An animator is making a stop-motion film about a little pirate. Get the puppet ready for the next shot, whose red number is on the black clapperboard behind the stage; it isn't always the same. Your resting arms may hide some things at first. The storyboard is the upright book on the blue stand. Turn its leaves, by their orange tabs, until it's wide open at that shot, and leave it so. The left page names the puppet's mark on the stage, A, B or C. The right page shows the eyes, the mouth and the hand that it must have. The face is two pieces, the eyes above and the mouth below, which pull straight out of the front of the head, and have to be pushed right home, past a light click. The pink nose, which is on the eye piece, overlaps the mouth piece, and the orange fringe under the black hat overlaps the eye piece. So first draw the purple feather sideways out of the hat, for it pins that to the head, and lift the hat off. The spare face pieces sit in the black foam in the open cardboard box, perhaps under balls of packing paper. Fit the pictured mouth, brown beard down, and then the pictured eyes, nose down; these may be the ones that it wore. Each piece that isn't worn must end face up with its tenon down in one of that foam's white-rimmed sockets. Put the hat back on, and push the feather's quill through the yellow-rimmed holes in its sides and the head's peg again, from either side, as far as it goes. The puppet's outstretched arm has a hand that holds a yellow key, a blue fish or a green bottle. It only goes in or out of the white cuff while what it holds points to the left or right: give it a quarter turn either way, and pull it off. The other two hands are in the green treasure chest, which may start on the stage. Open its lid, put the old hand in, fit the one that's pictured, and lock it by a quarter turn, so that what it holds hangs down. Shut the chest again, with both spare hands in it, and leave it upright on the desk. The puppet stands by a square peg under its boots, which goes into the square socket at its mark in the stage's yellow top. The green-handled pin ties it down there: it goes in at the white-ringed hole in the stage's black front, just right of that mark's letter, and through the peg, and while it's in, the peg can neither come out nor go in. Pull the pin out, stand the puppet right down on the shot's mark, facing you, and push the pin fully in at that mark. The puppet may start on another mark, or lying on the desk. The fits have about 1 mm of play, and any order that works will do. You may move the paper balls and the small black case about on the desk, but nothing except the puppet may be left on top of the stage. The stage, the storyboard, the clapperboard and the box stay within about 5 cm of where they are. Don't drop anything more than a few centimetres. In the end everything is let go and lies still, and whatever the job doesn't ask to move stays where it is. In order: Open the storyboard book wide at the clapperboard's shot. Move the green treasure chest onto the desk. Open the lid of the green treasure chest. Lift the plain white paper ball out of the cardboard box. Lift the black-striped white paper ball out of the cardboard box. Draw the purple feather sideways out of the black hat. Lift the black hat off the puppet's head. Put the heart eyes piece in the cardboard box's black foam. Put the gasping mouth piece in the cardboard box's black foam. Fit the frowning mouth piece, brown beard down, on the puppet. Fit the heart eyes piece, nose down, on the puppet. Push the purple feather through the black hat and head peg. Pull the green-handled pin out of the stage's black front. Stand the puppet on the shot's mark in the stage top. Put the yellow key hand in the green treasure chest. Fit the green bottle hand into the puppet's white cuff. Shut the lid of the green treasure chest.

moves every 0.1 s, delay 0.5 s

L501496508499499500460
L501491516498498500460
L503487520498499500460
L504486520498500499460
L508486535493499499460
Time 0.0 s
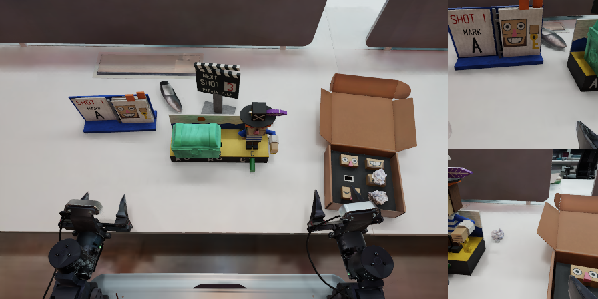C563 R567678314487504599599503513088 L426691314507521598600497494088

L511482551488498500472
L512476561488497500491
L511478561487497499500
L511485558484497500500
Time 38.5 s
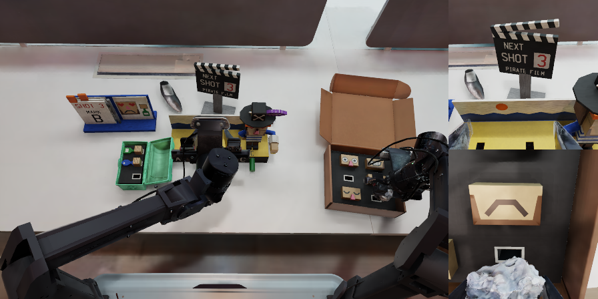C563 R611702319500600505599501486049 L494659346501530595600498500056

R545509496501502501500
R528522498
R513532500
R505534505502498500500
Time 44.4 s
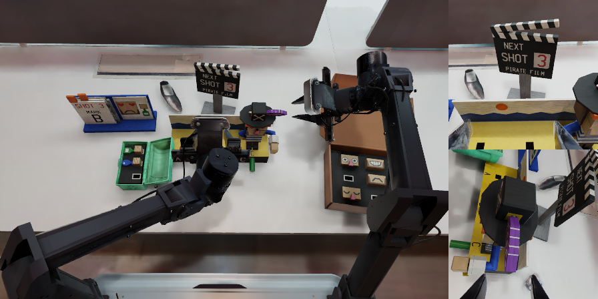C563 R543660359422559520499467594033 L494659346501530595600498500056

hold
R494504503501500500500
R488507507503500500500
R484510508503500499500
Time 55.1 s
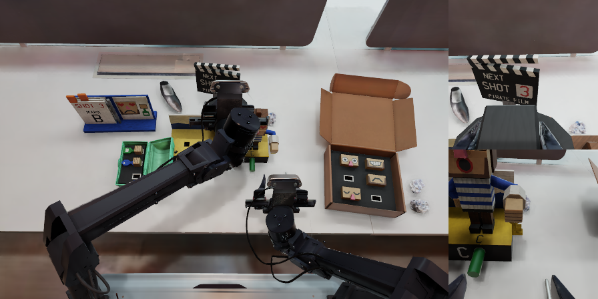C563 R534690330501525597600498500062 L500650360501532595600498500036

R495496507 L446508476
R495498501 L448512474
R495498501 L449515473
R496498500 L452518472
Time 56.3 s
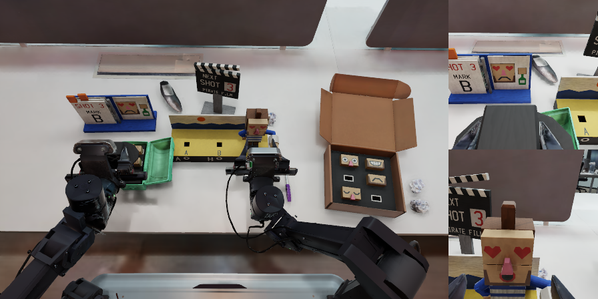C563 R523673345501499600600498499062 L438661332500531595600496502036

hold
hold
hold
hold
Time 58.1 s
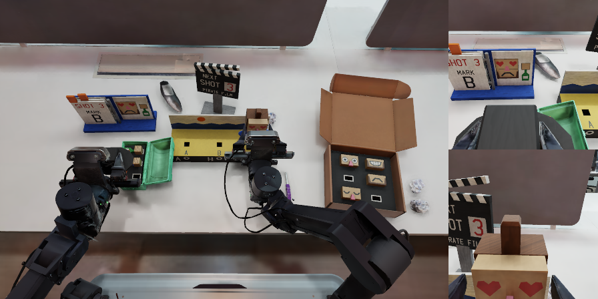C563 R522673357499499600600500501062 L435664329501531595600495500036

R501501500499500500460
hold
hold
hold
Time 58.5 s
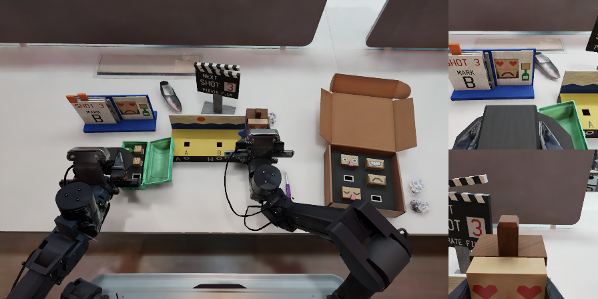C563 R522674358499500600600500501050 L435664329501531595600495500036

hold
R501501491500501500490
R502500482
R501503475499501499490
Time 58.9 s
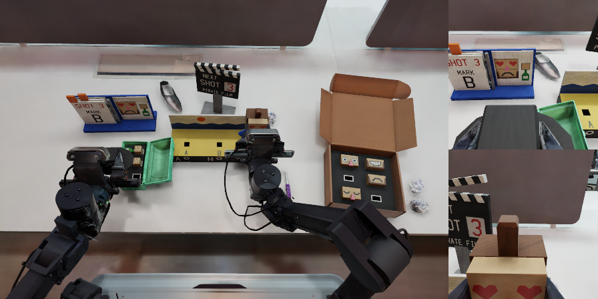C563 R522674358499500600600500501050 L435664329501531595600495500036

R500506473498501498490
R508503480494501499490
R514500485491501500490
R518494489490501502490
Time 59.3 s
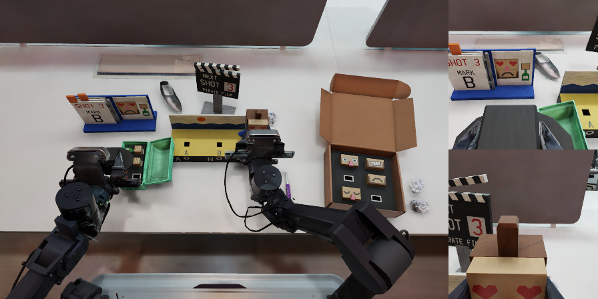C563 R522673356499500600600501501050 L435664329501531595600495500036

R518498489488500501490
R521502491485500501490
R524503494483501502490
R527500497484502502490
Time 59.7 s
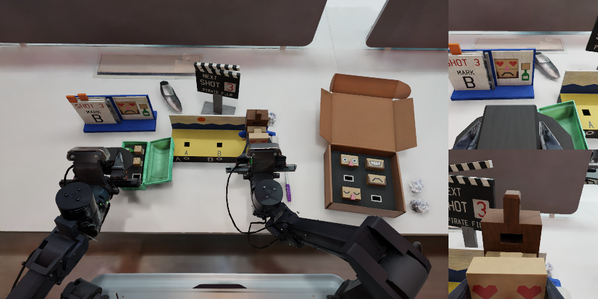C563 R523675347498506600600498502050 L435664329501531595600495500036

R528497497485503503490
R537500495478502503490
R546504493471502503490
R551511490466501503490
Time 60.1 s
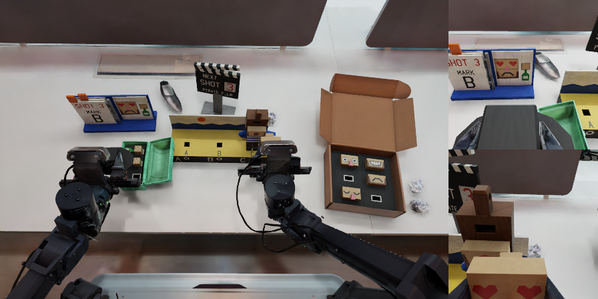C563 R530674343498520598600500502050 L435664329501531595600495500036

R549517488465500503490
R548520487465499503490
R548520487465499502490
R548521487465498502490
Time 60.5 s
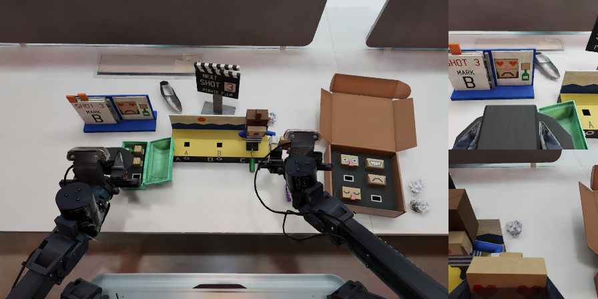C563 R544673342501546589600504497050 L435664329501531595600495500036

R548523487465498502490
R548527486466498503490
R548530486466498503490
R534533489475498502490
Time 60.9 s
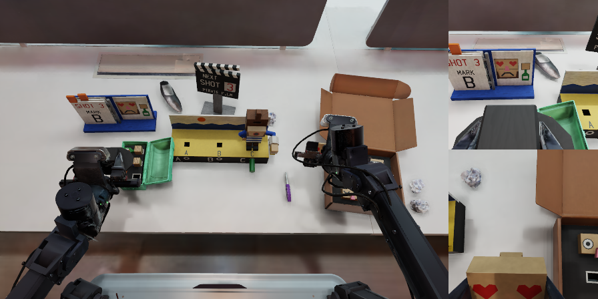C563 R565677339501580560599506490050 L435664329501531595600495500036

R521536493485497501490
R509530496493497501490
R504526498497498500490
R502514500
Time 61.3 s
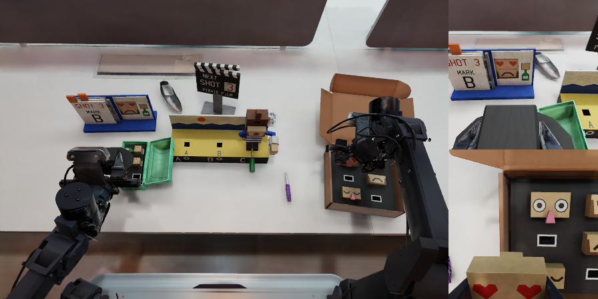C563 R585686336498598519599504486050 L435664329501531595600495500036

R502505502
R501502501
hold
hold
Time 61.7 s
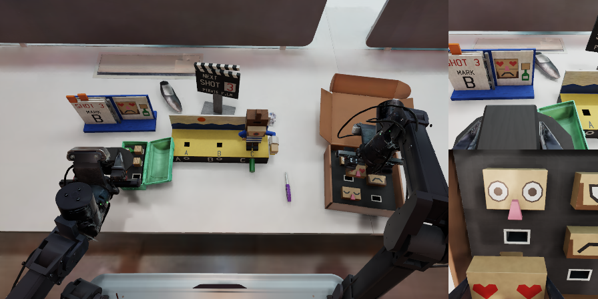C563 R592698333496600500599504486050 L435664329501531595600495500036

hold
hold
R502505503501499498490
R502509506502500496490
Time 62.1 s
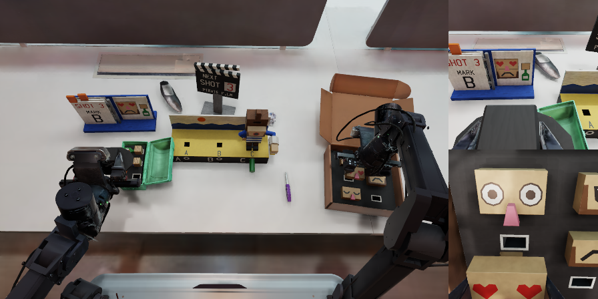C563 R592701333496600499599504486050 L435664329501531595600495500036

R501510505502500497490
R500508503
R501509501
R501510501
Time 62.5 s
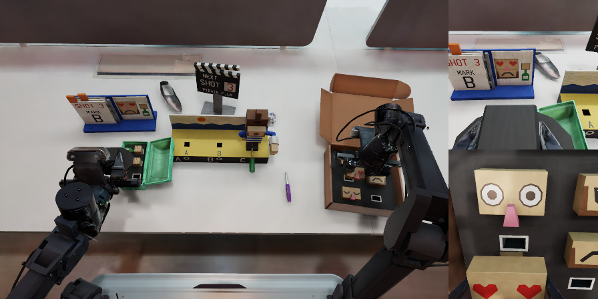C563 R592701333496600500599504487050 L435664329501531595600495500036

R500513500
R500515500500501500490
R500509500
R500503500
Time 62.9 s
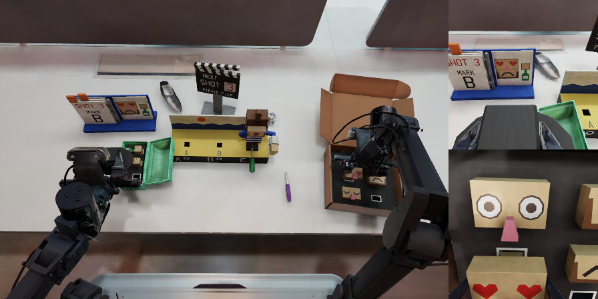C563 R593704334499600501599501488050 L435664329501531595600495500036

hold
hold
R500500500500501500514
R500500500500501500514
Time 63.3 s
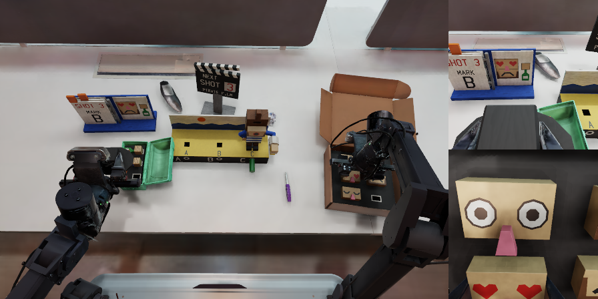C563 R593709334499600501599501488050 L435664329501531595600495500036

R500500500500501500511
hold
hold
hold
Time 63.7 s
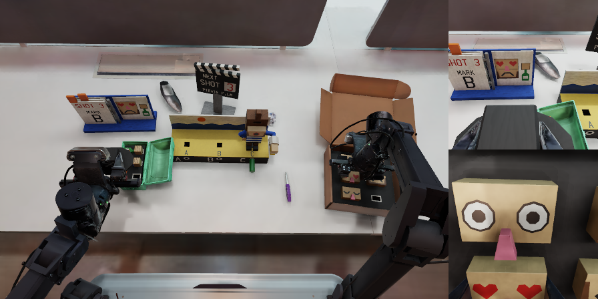C563 R593710334499600501599501488050 L435664329501531595600495500036

hold
R498488501501500500500
R497475501502500500500
R481471502512499499500
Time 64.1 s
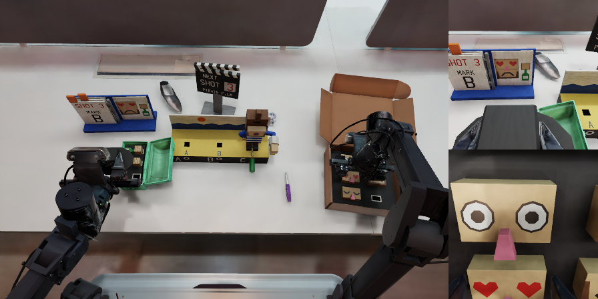C563 R593710334499600501599501487062 L435664329501531595600495500036

R466473502520498498500
R453479505527497498500
R451483509531499498500
R451483511533500498500
R452481513534500498500
R452479513534500498500
